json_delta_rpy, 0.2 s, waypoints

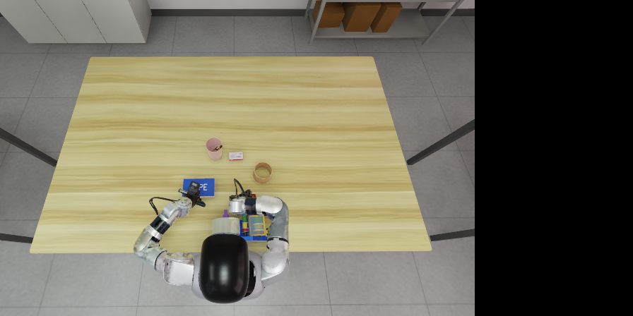R 293 -84 37, 43 -27 -86, -90 -9 -42, 35. L 312 144 51, 61 -21 -77, 32 95 -1, 0. Camera 14 -26 1101, 40 0 -92, 0 -100 0

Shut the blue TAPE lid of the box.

{"right": {"position": {"x": 0.2, "y": -1.9, "z": 14.2}, "rotation": {"roll": 7.9, "pitch": 0.4, "yaw": 0.4}, "grip": 0.42}, "left": {"position": {"x": -8.4, "y": 5.0, "z": 11.8}, "rotation": {"roll": 0.8, "pitch": 1.0, "yaw": 0.1}, "grip": 0.18}}
